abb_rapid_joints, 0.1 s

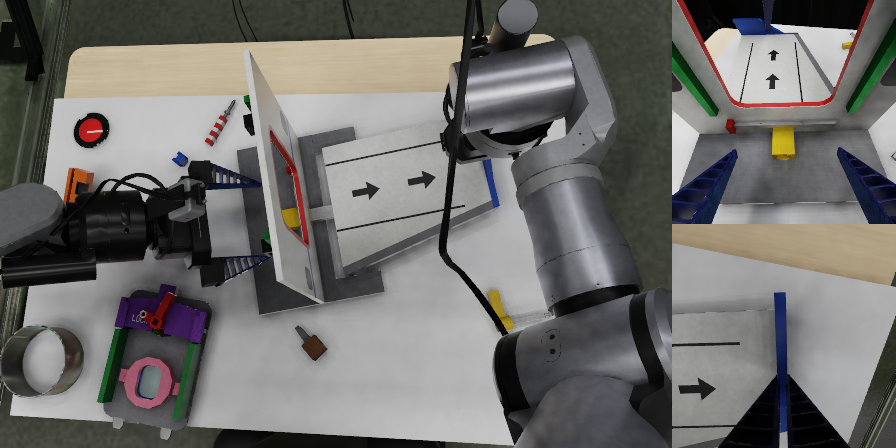R joints -38 -31 20 -62 -38 74 -89, 429 -296 46, 17 4 -98, 20 -98 0, 8. L joints -33 40 -63 -71 -44 -28 18, 328 10 68, 17 -85 -51, -98 -20 0, 101. Camera 155 -203 856, 21 13 -97, 3 -99 -13
T_ROB_R: MoveAbsJ [-37.6,-31.1,19.8,-61.8,-37.6,73.7,-89.3], vmax, fine, tool0;
T_ROB_R: g_MoveTo 8.1;
T_ROB_L: MoveAbsJ [-33.1,39.9,-63.4,-71.4,-44.1,-27.8,18.0], vmax, fine, tool0;
T_ROB_L: g_MoveTo 101.1;

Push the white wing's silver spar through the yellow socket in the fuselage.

T_ROB_R: MoveAbsJ [-37.6,-30.9,20.0,-62.2,-37.4,74.1,-88.8], vmax, fine, tool0;
T_ROB_R: g_MoveTo 0.0;
